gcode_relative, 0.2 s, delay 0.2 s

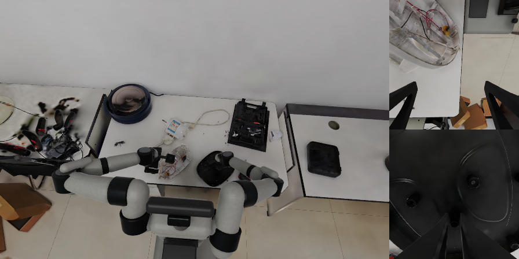R 396 -170 19, -1 -1 -100, 90 44 -1, 15. L 301 182 210, -1 0 -100, -100 0 1, 89. Camera -121 -34 1284, 52 2 -85, 7 -100 2

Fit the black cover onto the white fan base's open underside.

T1 G91 G1 X-5.4 Y4.8 Z26.4 A0.7 B2.8 C-2.7 S0.0
T2 G91 G1 X4.7 Y-17.2 Z5.8 A-4.4 B-4.3 C-4.5 S81.3
